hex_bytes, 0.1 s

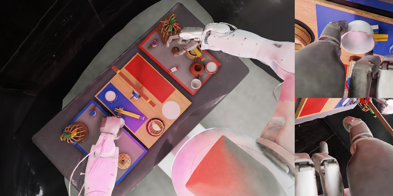R 129 859 319, -61 64 -46, 61 1 -80, 48, tips -52 -66 200, -49 -124 201, -25 -78 96, -5 -80 91, 13 -87 81. L -151 917 -54, 0 100 1, -23 -1 97, 49, tips -51 67 198, -51 127 199, -27 76 99, -5 79 94, 13 84 84. Camera 1010, 0 100 9, 100 0 0

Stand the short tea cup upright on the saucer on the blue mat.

80080080080080080079A8008008008008008008008008008008008008008008008489597F28047FE7CD9F6800800800800800800800800800800800800800800800
